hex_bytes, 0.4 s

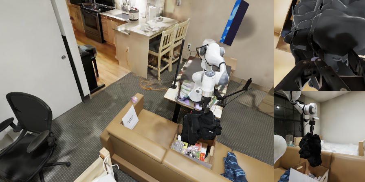R 544 981 849, 9 98 -20, -6 -19 -98, 48. Camera 1680, 0 66 75, 100 0 0

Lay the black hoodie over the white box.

75D754A307FE80F80AE3A
